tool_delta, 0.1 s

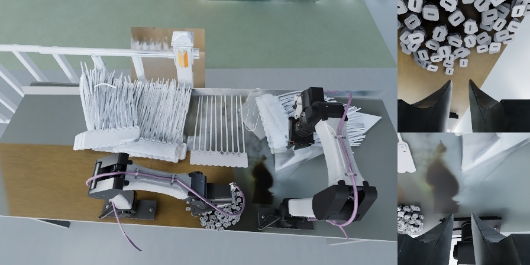R 356 768 381, 1 98 21, 99 2 -12, 23. L 1 901 181, 15 99 2, 24 -2 -97, 21. Camera 969, 1 87 49, 100 -1 0

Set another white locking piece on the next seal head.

R494523490498503502500 L493508525499495508499
